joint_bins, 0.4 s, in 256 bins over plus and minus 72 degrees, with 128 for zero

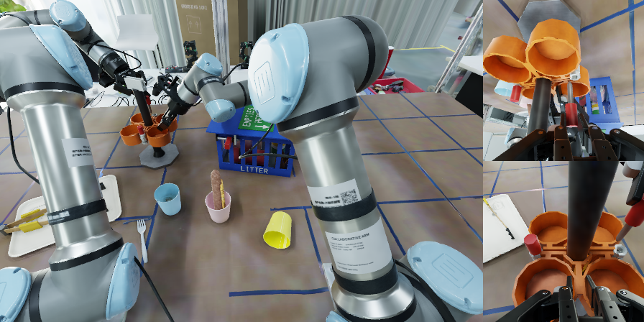R joints 116 -51 81 -150 -58 -46, 599 234 150, 11 66 -75, 99 -17 1, 22. L joints -74 -134 -48 -128 58 326, 667 282 236, -39 -66 -64, 87 -49 -3, 16. Camera -144 -25 651, 73 -3 -68, -6 -100 -2

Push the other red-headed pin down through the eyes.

128 128 128 128 128 128 1 128 128 129 127 128 128 1
